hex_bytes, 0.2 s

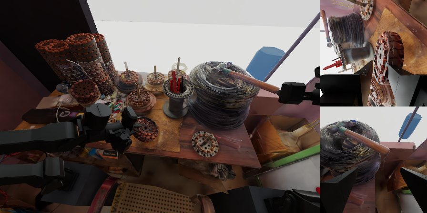R 458 281 295, 11 64 76, 99 -3 -12, 83. L -94 439 254, 69 57 44, -48 82 -30, 19. Camera 569, 0 76 65, 100 0 0

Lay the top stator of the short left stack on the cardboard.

8008008008008008000468B09559337F8872847FFF
